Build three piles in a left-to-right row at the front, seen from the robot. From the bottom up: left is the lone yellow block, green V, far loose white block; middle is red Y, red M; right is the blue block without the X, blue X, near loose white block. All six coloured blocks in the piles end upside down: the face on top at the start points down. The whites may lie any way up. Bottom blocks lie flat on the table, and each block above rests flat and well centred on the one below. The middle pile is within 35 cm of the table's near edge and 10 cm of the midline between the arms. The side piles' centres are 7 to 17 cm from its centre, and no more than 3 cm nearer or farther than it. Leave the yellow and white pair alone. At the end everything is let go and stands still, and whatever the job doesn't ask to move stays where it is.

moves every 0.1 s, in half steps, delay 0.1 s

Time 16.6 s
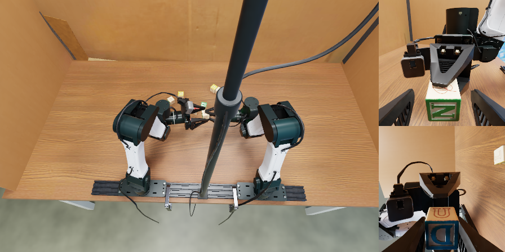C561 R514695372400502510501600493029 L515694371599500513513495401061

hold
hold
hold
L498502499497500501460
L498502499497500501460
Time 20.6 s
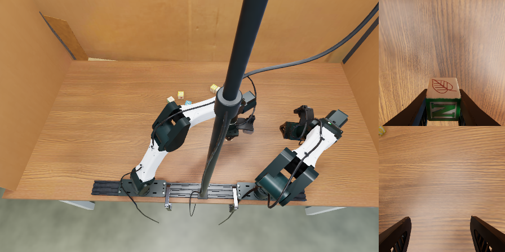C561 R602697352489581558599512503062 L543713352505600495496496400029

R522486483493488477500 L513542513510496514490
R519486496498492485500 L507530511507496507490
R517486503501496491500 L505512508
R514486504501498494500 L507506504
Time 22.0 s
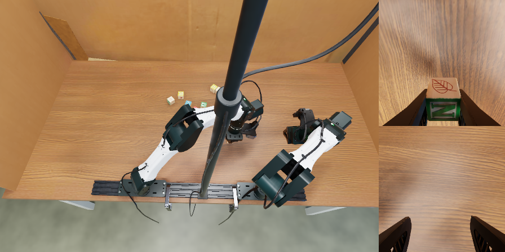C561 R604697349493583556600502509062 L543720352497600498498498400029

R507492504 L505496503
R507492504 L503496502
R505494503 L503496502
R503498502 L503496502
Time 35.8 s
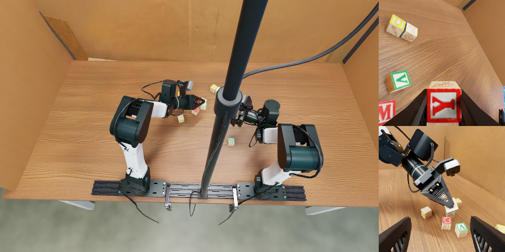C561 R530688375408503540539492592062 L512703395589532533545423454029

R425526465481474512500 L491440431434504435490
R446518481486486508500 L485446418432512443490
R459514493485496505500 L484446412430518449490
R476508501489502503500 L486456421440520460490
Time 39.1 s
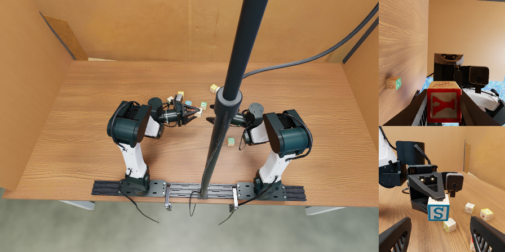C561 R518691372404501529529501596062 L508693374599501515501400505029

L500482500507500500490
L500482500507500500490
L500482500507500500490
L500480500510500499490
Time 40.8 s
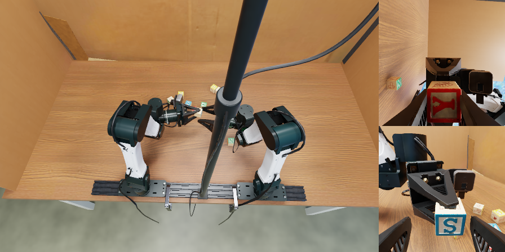C561 R508694371404502528528505596062 L508694374599501515501400506029

R489496521
R495496520
R497498517
R497498517
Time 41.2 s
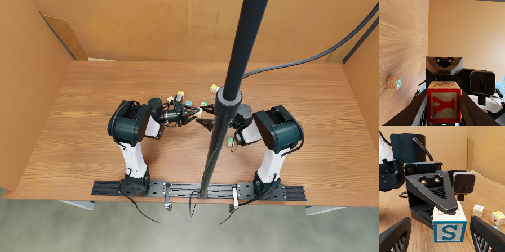C561 R507694372404502528528504596062 L508694374599501515501400506029

R495496516
R495496516
R496496514
R498496515
R498496515
R498496515
R498496515
R498496515
R497498512
R497502508
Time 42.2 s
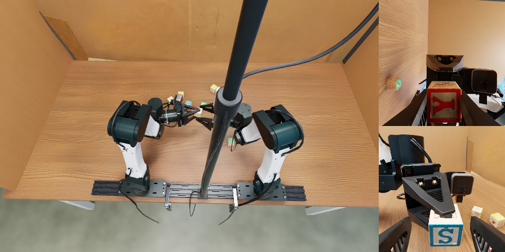C561 R507693373404501528528504596062 L508694374599501515501400505029

R500502504
R500502504
hold
hold
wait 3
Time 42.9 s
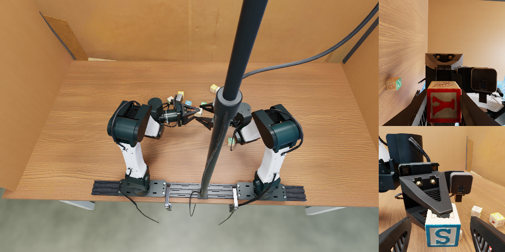C561 R507694374404501529529504596062 L508694374599501515501400505029

hold
hold
hold
R500500500500500500460
R500500500500500500460
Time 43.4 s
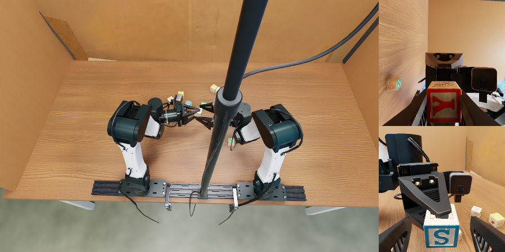C561 R507694374404501529529504596051 L508694374599501515501400505029

R500500500500500500460
R502500501500500500472
R502500501500500500472
R502500501500500500472
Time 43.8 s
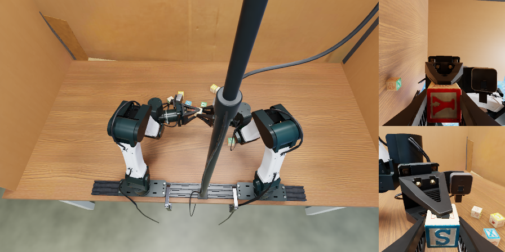C561 R507694374404501528528504596029 L508693374599501515501400505029

L501500498500500500538
L500500500500500500538
L500500500500500500529
hold
hold
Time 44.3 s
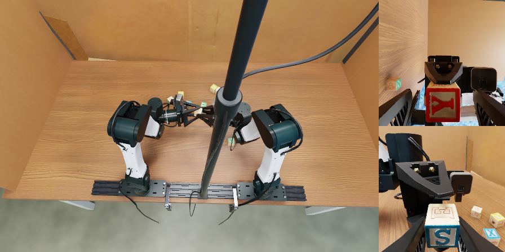C561 R507694374404501528528504596029 L508693374599501515500400504066

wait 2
R515500495 L485500498
R530500490 L470500495
R529508492496500491490 L453506523508496505500
R519514488492498483490 L444514548518494509500
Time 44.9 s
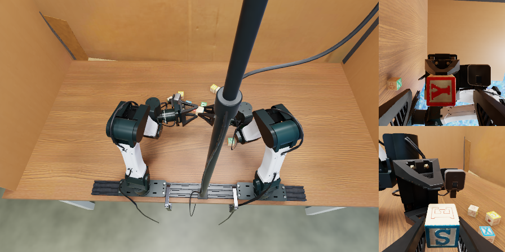C561 R510696376405504531531508595029 L503694375599502517501400505066

R504510486499498476490 L464516588538492519500
R497498493510496473490 L489512620555490525500
R490494505516496467490 L508522630566492534500
R485492512519496465490 L513534635569490541500
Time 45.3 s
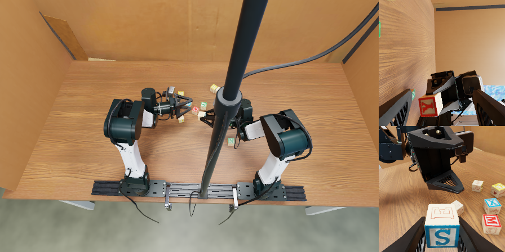C561 R511703374407525527532519593029 L499696390597510521512401492066

R481494507521494459490 L515538627572494547500
R482498506519494455490 L517540624574498551500
R485500502518492448490 L519542609574506555500
R488502500519490443490 L522544596571514561500
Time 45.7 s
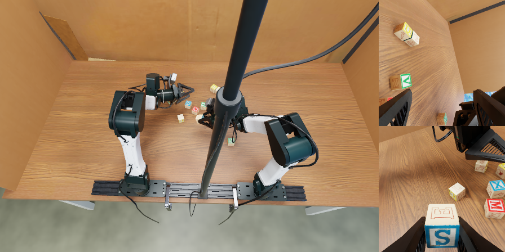C561 R509708372416550521534518592029 L500701409592526528535412467066

R494504491519484436490 L520546581570522562500
R500504486519480432490 L520544574570530565500
R508500479518476429490 L516544557568538566500
R516500477515474427490 L513542548566544565500
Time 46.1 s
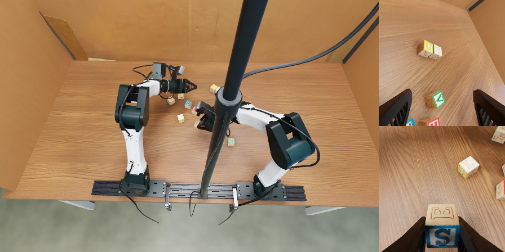C561 R508710365439579510529511595029 L502705419584547525552437442066

R527500472510472426490 L509540534561552561500
R532502471508470427490 L506538525556558561500
R539502468507468429490 L504536512552564556500
R542502467506466430490 L502534504549568554500
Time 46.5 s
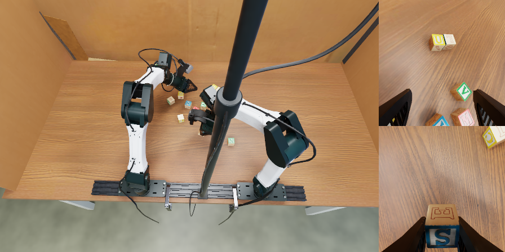C561 R513710356475597498517506598029 L501708421573566516548468418066

R536520480507470448490 L498530492542574550500
R527536491507476462490 L495528485537578547500
R520540498505484477490 L492524479534582540500
R514540497504488486490 L491524473531584538500
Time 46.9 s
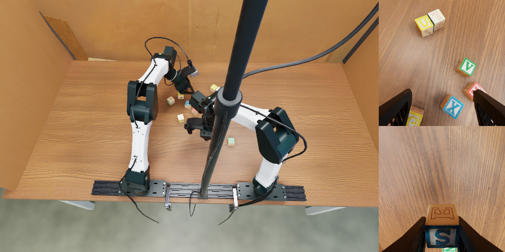C561 R517713353498600498507503600029 L499708416559581502520488403066

R510530495503490492490 L488528467527584533500
R510524487499492494490 L488532462521586530500
R508518486497492493490 L490550468515570521500
R507516488496492495490 L494566480512556515500
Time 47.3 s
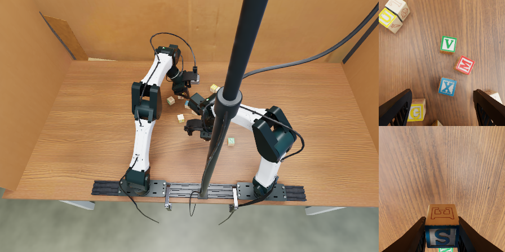C561 R518715354499600500506500600029 L496708410545589490482498402066

R507516488498492496490 L498572485504536509500
R506514487498492496490 L501576484496522510500
R506512487498494496490 L504564486493512507500
R506512487498494496490 L507552485491508506500
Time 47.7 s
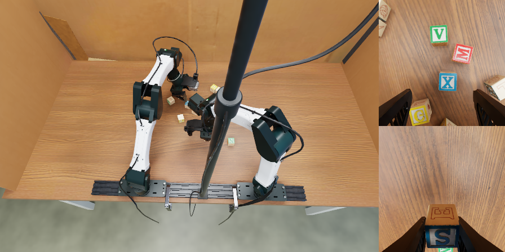C561 R518716354500600499506501600029 L495713410541591489469503405066

R506512487498494496490 L510542485491506504500
R506512487497494498490 L510540485491504504500
R506512487497494498490 L510540485491504504500
R505512489497494498490 L511538486489504503500
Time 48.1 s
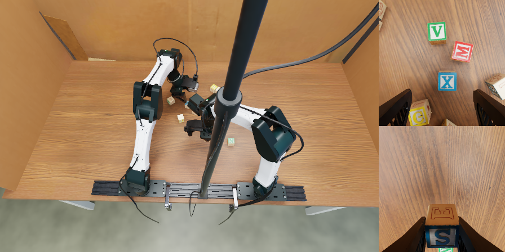C561 R518716354500600499505501600029 L495714409541591489468503405066

R505510489497494498490 L510536487491502504500
R505510489497494498490 L510536487491502504500
R505510489497494498490 L510536487491502504500
R504510490 L510536487491502504500
R504510490 L510536487491502504500
R504510490 L510534487491502504500
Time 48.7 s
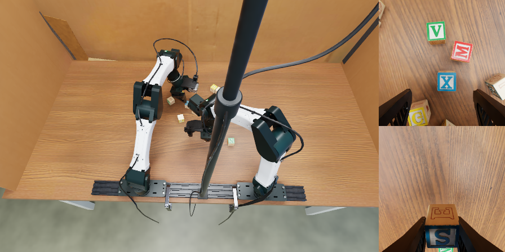C561 R518716354500600499504501600029 L495714409540591489468503405066

R504510490 L509532489491502504500
R504508490 L505522492493500503500
R503508492 L501514494
R503508495 L500508496
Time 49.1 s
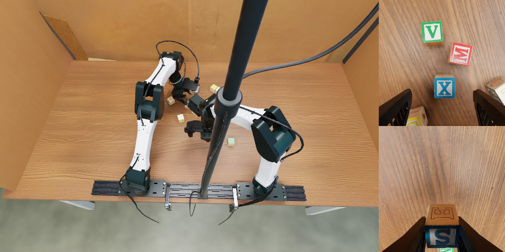C561 R518716353501600499504501600029 L496717408539591486467500406066

R503508495 L502508497
R503508492 L502508497
R503508492 L502506497
R501508494 L502506497
R501508494 L502506497
R501508494 L502506497
R501506494 L502506497
R501506494 L502506497
R503506495 L502508497
R503506495 L502506497
R503510495 L502514497
R503516495 L502520497
R503518495 L502524497
